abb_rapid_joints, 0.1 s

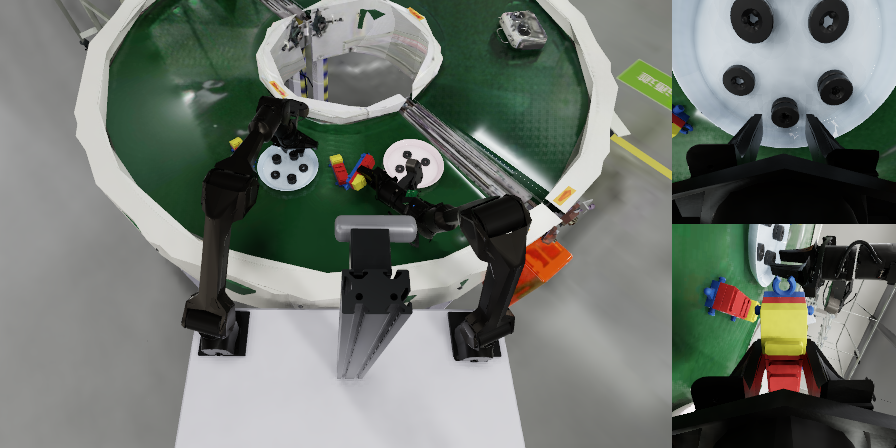R joints 24 112 -40 -22 -56 86, 403 -34 105, 72 67 -21, -2 32 95, 31. L joints -15 138 -121 -1 63 2, 528 163 29, 26 -6 -96, 25 97 0, 41. Camera -191 30 936, 47 0 -88, 3 -100 1
T_ROB_R: MoveAbsJ [24.2,112.4,-39.7,-21.9,-56.2,86.0], vmax, fine, tool0;
T_ROB_R: g_MoveTo 31.1;
T_ROB_L: MoveAbsJ [-15.5,137.7,-120.6,-0.9,63.4,1.6], vmax, fine, tool0;
T_ROB_L: g_MoveTo 41.3;

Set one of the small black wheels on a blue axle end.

T_ROB_R: g_MoveTo 14.8;
T_ROB_L: MoveAbsJ [-15.5,137.6,-120.6,-0.9,63.9,1.6], vmax, fine, tool0;
T_ROB_L: g_MoveTo 40.6;
